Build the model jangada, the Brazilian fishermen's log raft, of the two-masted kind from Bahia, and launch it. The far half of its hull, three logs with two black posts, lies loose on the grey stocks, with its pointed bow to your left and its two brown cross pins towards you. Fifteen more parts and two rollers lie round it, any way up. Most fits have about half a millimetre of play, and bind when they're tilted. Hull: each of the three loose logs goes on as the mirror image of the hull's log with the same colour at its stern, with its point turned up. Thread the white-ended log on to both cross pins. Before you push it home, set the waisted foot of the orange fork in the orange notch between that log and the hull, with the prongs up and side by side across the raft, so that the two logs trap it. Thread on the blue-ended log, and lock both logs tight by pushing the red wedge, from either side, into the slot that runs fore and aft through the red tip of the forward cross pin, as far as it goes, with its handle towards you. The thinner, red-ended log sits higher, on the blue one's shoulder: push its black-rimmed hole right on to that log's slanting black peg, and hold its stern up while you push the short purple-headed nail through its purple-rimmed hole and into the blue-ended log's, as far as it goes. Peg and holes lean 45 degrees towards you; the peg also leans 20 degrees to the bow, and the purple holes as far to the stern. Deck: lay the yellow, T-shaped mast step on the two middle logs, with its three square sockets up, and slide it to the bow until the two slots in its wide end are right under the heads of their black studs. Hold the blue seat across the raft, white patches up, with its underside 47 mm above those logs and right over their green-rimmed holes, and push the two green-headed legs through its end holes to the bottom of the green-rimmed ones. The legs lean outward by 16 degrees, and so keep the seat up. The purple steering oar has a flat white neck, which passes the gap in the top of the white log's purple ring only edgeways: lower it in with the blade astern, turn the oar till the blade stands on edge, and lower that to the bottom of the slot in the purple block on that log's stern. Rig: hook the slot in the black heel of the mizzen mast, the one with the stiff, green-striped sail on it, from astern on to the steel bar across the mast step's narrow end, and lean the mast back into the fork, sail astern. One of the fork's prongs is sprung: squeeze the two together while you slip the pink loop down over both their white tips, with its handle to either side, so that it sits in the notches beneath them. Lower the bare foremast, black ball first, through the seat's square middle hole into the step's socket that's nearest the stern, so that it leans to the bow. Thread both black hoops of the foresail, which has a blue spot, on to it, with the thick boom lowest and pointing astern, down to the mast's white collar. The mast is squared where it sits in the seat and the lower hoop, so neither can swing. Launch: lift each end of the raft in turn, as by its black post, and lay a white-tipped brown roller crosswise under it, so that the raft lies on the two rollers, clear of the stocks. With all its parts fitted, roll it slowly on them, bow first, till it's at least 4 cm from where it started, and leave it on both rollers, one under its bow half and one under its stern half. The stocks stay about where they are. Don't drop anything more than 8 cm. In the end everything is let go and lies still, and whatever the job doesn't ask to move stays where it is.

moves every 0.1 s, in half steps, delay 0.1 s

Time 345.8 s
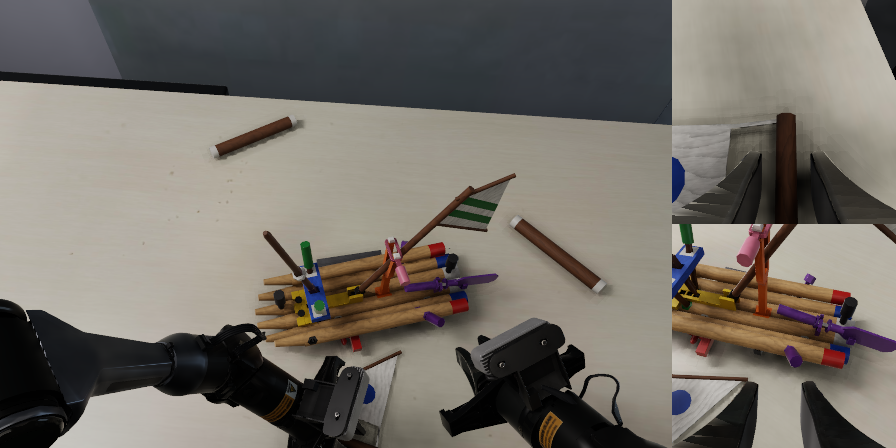C557 R536648305465556575590498543022 L506681285563574477468498405026

R427550457483448492510 L474446501494490501500
R404562443475432492506 L461432514485464495500
R393564438471424495500 L452430523479442492500
R393564434470420497500 L446434527473426487500
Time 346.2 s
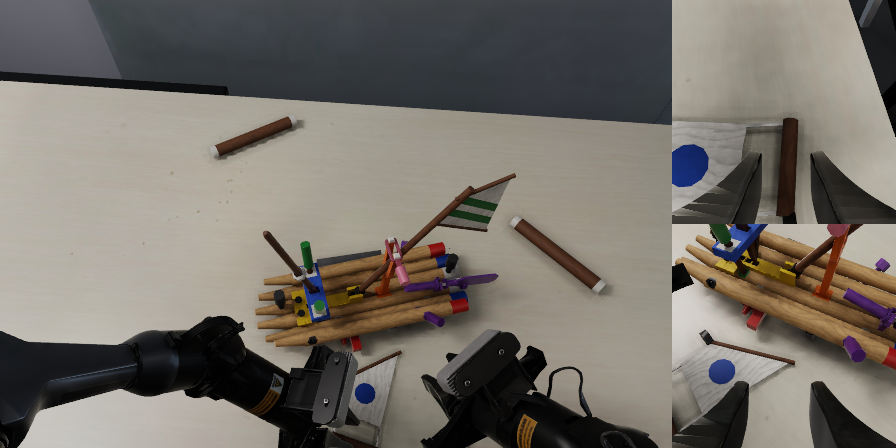C557 R526655299450564558576500565032 L502672286567572481478495403026

R395564432466420499500 L445436532470420483500
R405572437465426495500 L445438534468420477500
R414582444467430489500 L445438536467422473500
R446558461479454490500 L445438536467424467500
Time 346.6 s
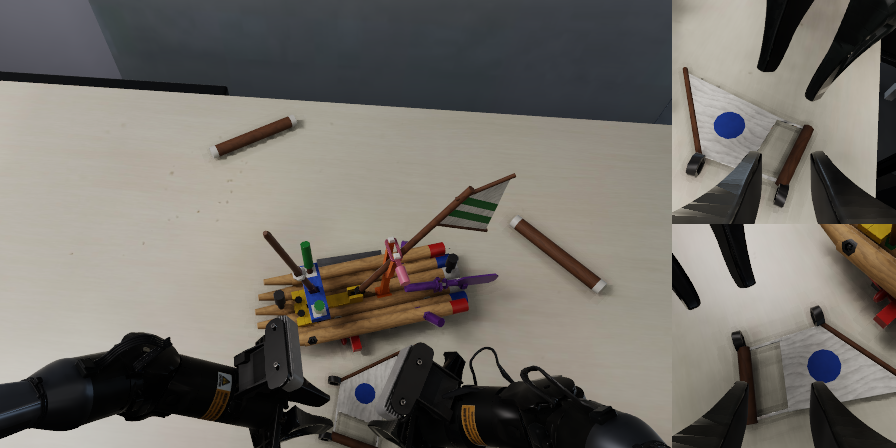C557 R509668290437575520543513589033 L495660291579562501517479404026

R474530477489476495500 L447436535466428465500
R492508485494490501500 L447434533466430459500
R497504490494496503500 L445434534466434457500
R497502490 L443436534463438453500
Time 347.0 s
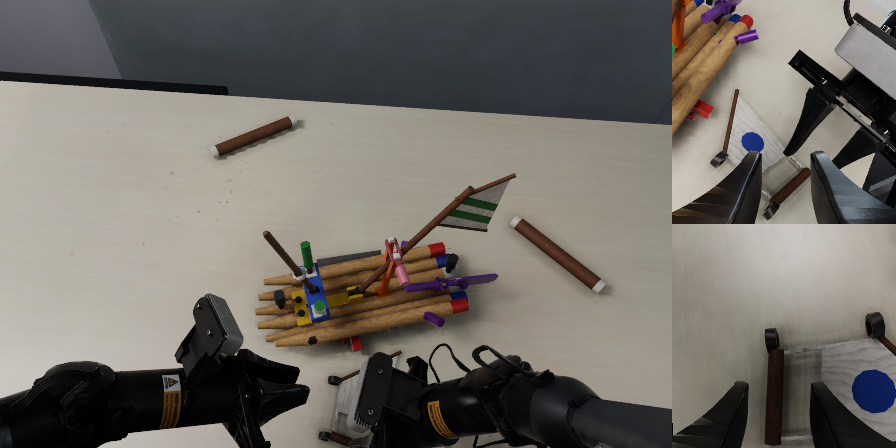C557 R504673286438578506530516594033 L487648296586545524545456422026

R497502492 L441436534463440449500
R500500496 L439436532460442446500
L439438532460446444500
L437440532458450442500
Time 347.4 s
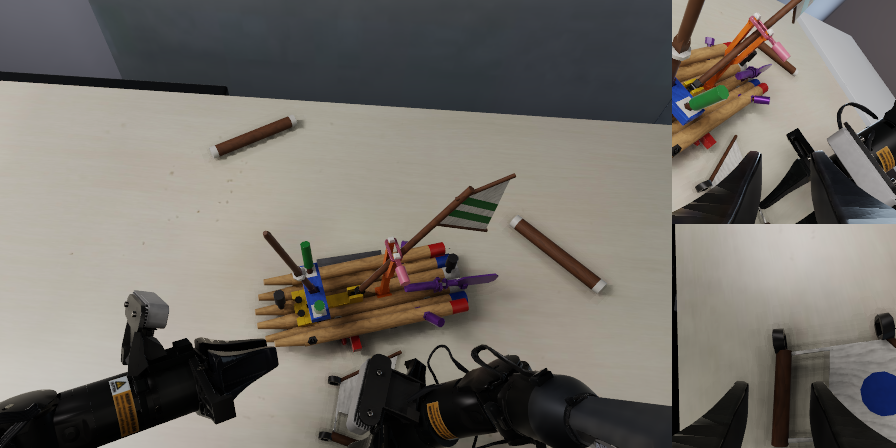C557 R504673285437577504529518594033 L479635301586525545548429449026

L439440532458454440500
L439440530458458438500
L439442530457462436500
L458466520470474457500
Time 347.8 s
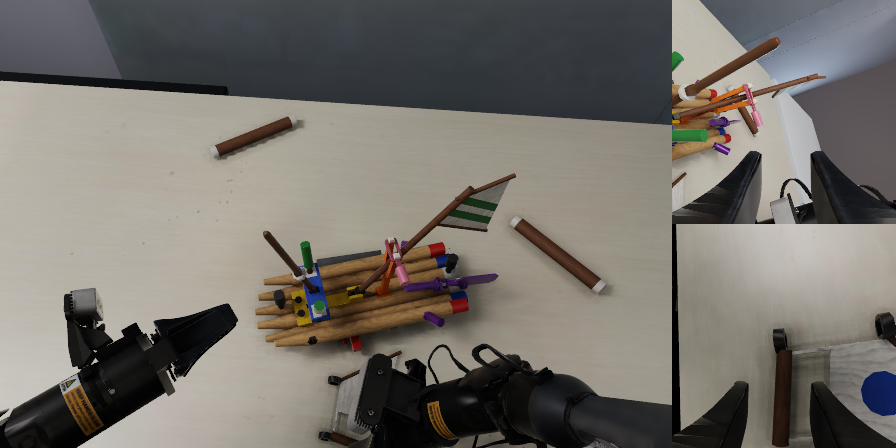C557 R504673285437577504529519594033 L468622306577505564523405480026

L477484512484486478500
L490496505495494494500
L496498500
hold
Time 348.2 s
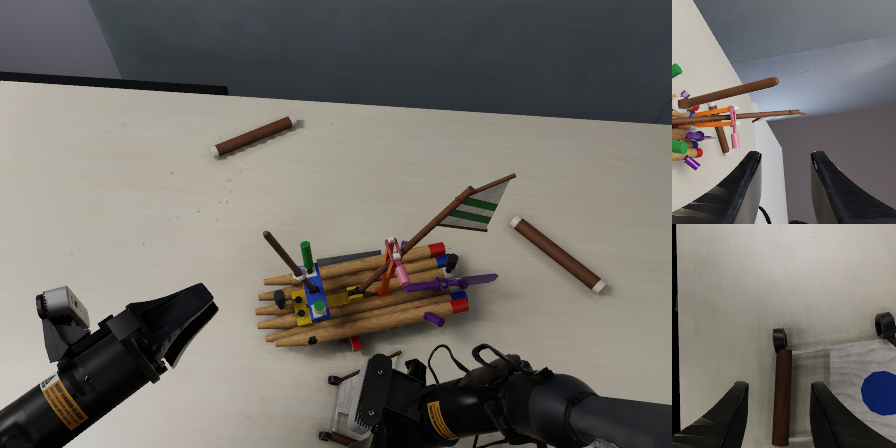C557 R504673285437577504529519594033 L466620308573503568514402489026

hold
hold
hold
hold
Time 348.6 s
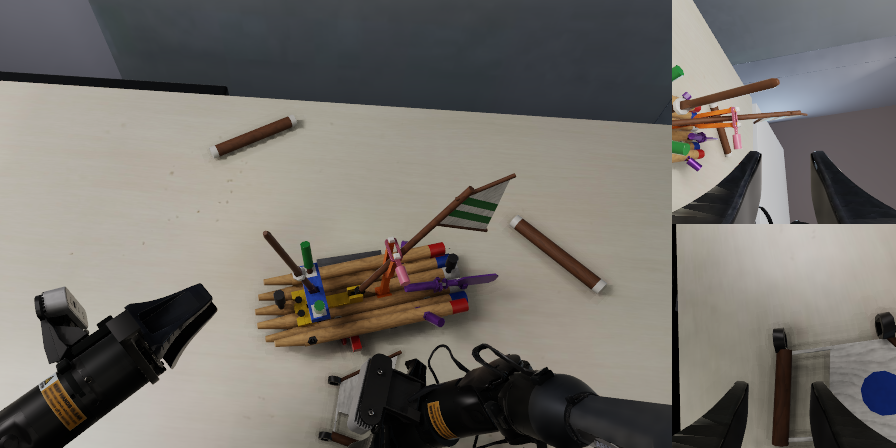C557 R504673285437577504529519594033 L465620307573503568515402488026

hold
R502508498500502498489
R504514498500506496489
R498528498500506498494
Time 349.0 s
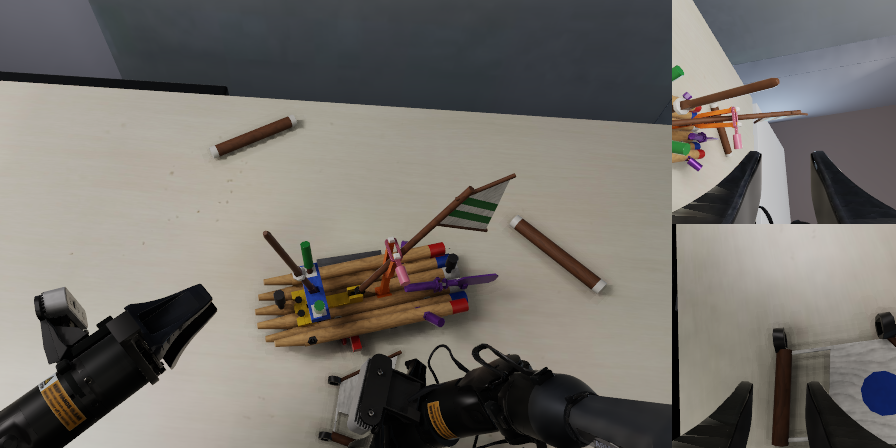C557 R504673285437577504529519594025 L465620307573503568515402488026

R494538501
R494534501
R492528501
R492524497
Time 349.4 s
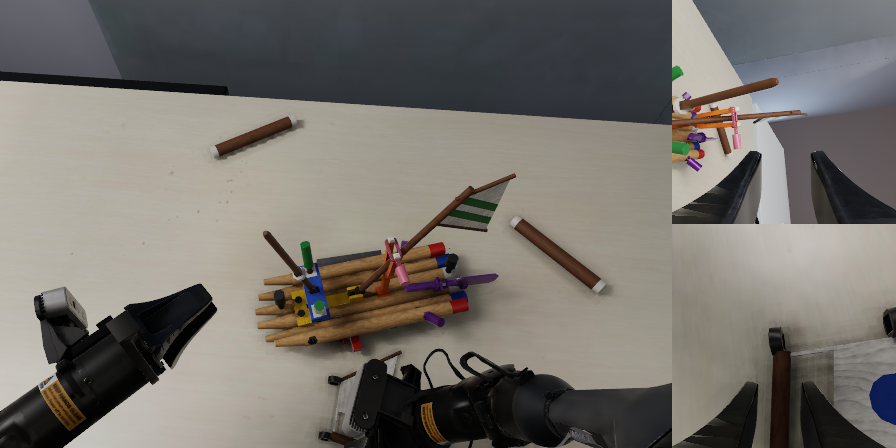C557 R503678285436577505530519593022 L465620307573503568515402488026

R492524497500500498500
R494522497
R494520497
R492514497
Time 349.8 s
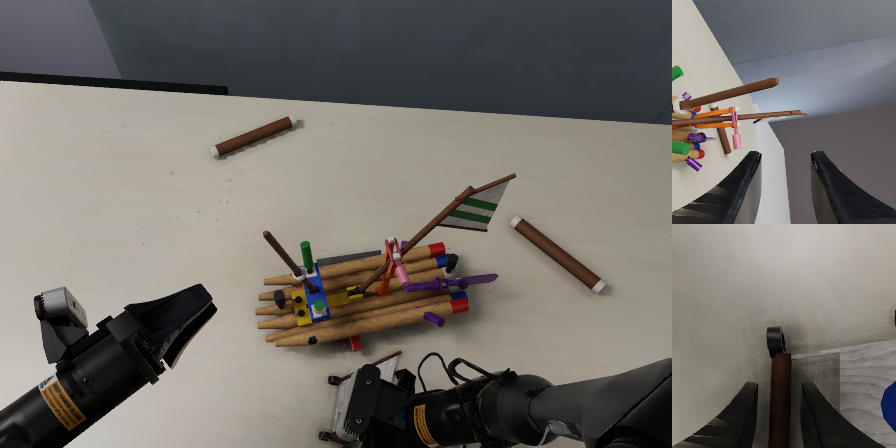C557 R501682285437578504530519593022 L465620307573503568515402488026

R490506501502498502500
R488500503
R490498503
R492498503
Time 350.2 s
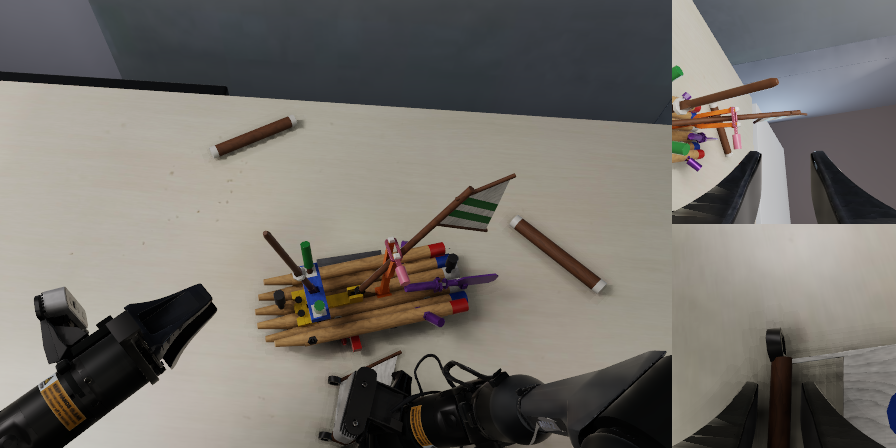C557 R500683285437577504530519594022 L465620307573503568515402488026

R494498501
R496498500
hold
R496498500
R496500500500498502477
R498500500500500502478
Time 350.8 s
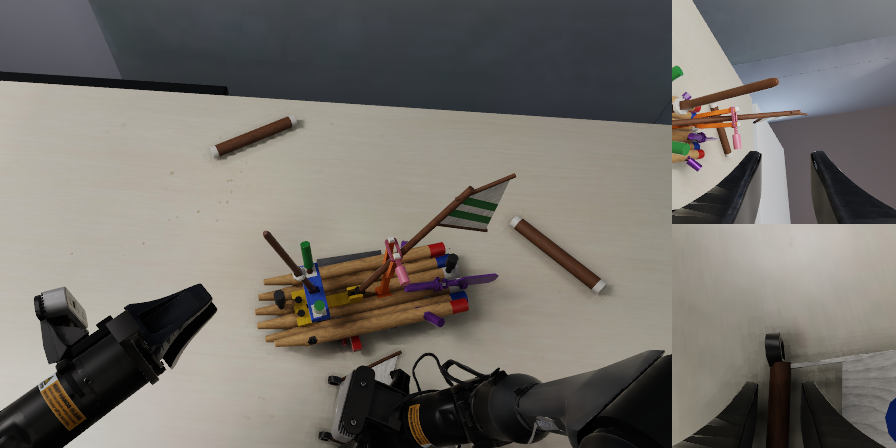C557 R500683285437577504529519594011 L465620307573503568515402488026

R498500500500500502490
R500500500500500500490
R500500498500500500490
hold
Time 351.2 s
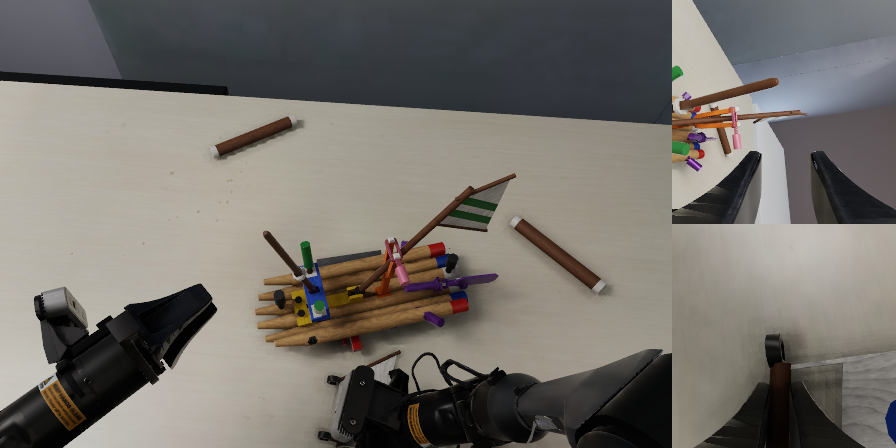C557 R500683285436577504529519594010 L465620307573503568515402488026

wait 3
R504494504
R507488507502504498490
R509462509504504500490
R509440511506502499490
R499416526531492505490
R488404545555484509490
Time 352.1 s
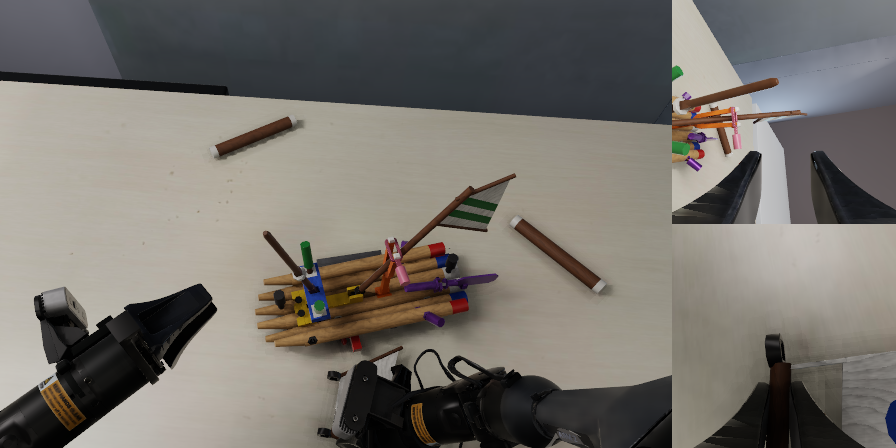C557 R500675286435576506528516595010 L465620307573503568515402488026

R478396563575480511490
R473396569586478511490
R471396571585480508490
R471396569585480504490
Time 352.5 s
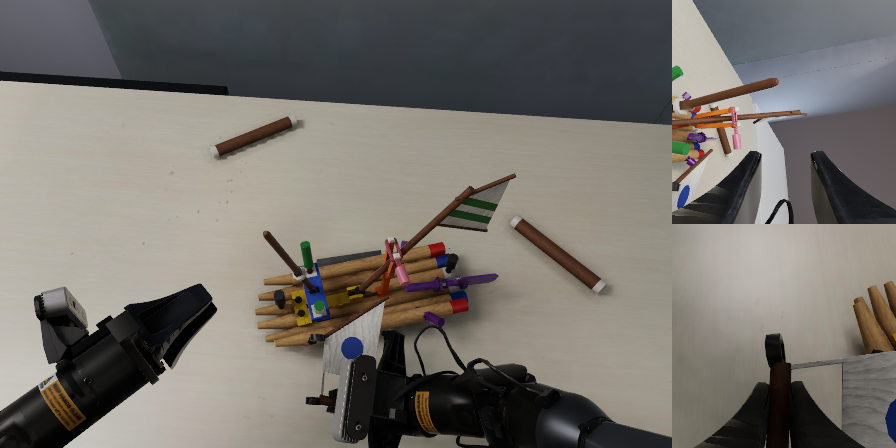C557 R495659295427563526514476596010 L465620307573503568515402488026

R471396569582482500490
R471396567580484498490
R473398567578488492490
R470396565575490490490
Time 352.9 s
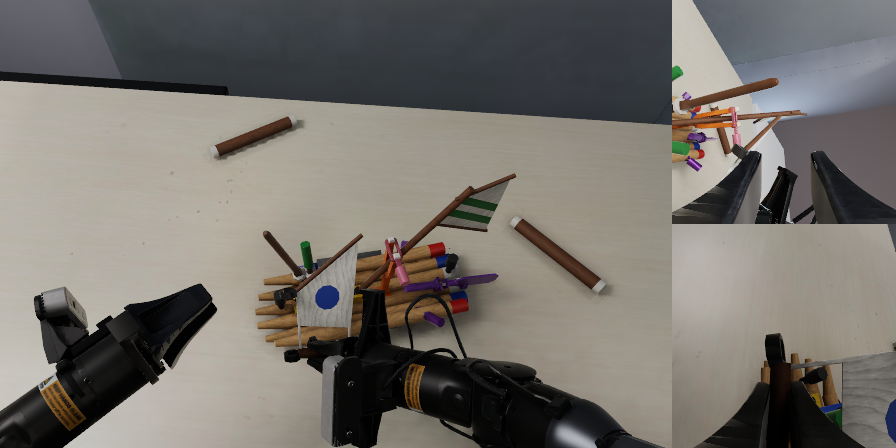C557 R489643305423548543504437578010 L465620307573503568515402488026

R472394565573494489490
R474392565571496487490
R474390565567500485490
R476390565563502484490
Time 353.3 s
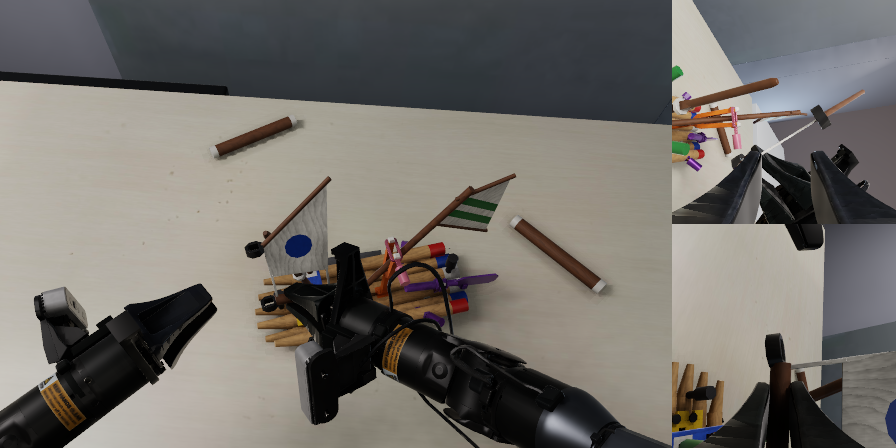C557 R484629314423535554496414551010 L465620307573503568515402488026

R476396563558504482490
R478406563554504480490
R493458553539504484490
R510506543525504489490
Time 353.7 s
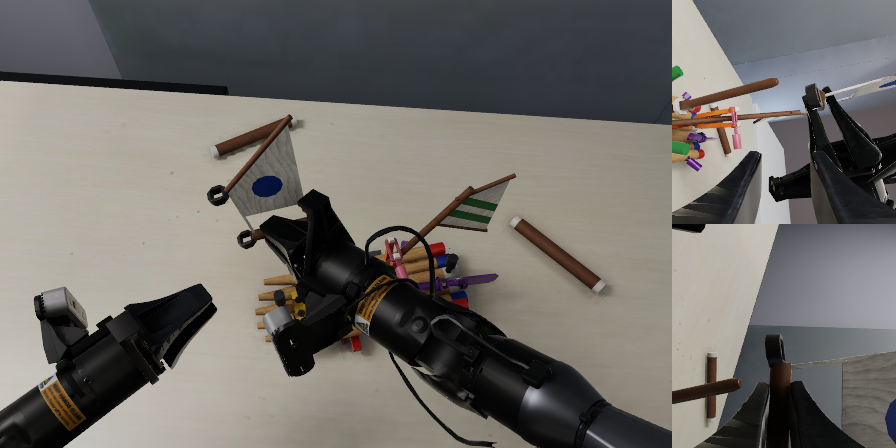C557 R480613325426522563488403520010 L465620307573503568515402488026

R515520529512504495490
R514512517
R509498509
R507494505
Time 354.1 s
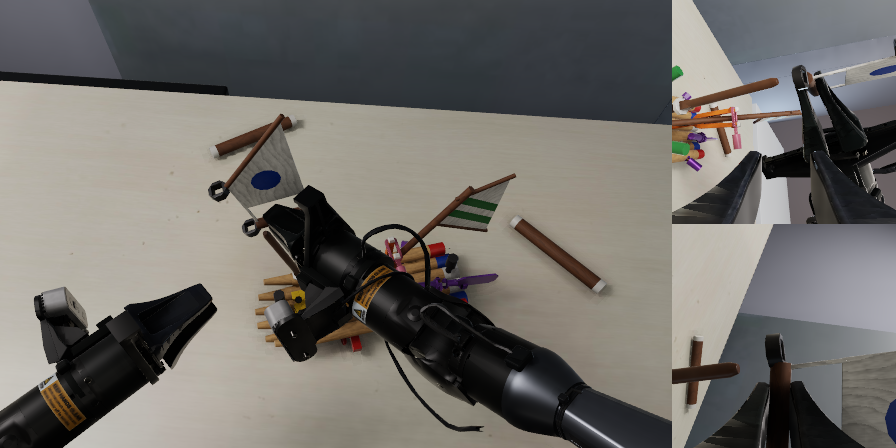C557 R481615328427521565483402512010 L465620307573503568515402488026

R507496505
R507496505
R504496504
R502498502
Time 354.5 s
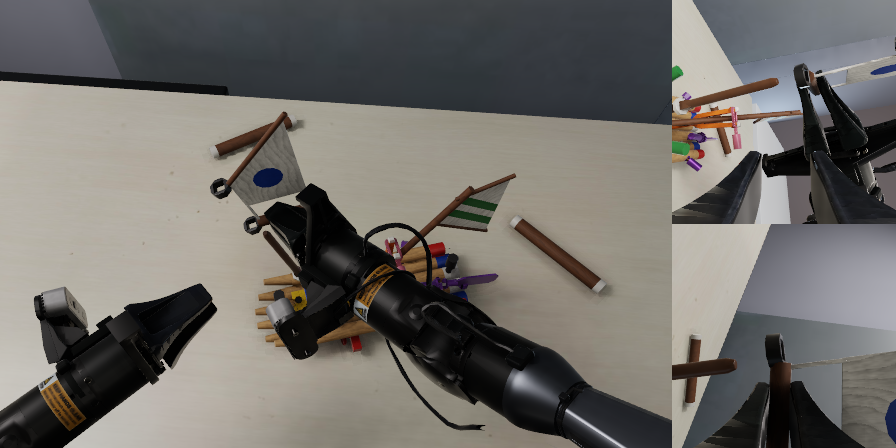C557 R481615329428520566484402512010 L465620307573503568515402488026

hold
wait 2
R502504502
R504510502
R504510500
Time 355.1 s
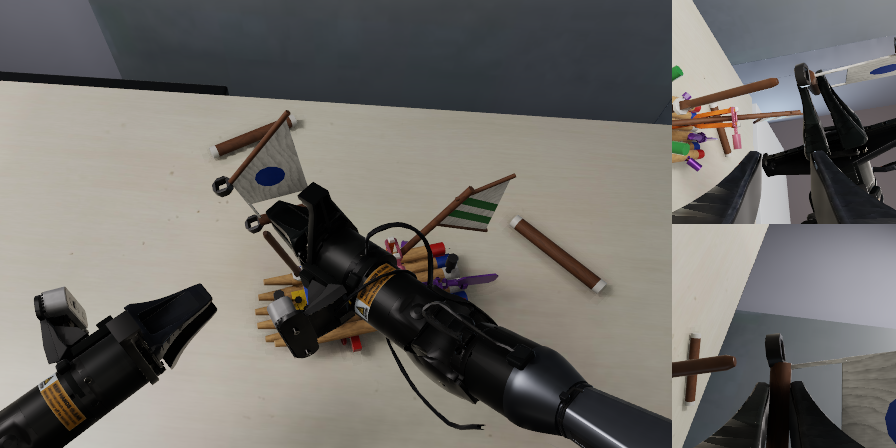C557 R482615329428520566485402512010 L465620307573503568515402488026

R504514502
R504518504
R504514502
R500510500
